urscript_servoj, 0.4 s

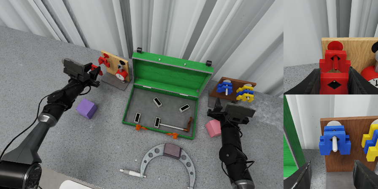R joints 10 101 -71 40 -12 -32, 536 -218 153, 95 8 -30, 8 -100 -4, 51. L joints 9 102 -73 73 -20 -69, 529 337 170, 94 -18 -28, -18 -98 0, 35. Camera 156 12 807, 43 13 -89, 29 -96 0
servoj([0.1692, 1.7681, -1.2346, 0.7024, -0.2105, -0.5581]) # right
rq_move(124) # right
servoj([0.1568, 1.7846, -1.2816, 1.2779, -0.3563, -1.2021]) # left
rq_move(164) # left

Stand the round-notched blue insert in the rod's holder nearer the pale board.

servoj([0.1690, 1.7762, -1.2382, 0.6335, -0.2604, -0.5244]) # right
rq_move(123) # right
rq_move(205) # left
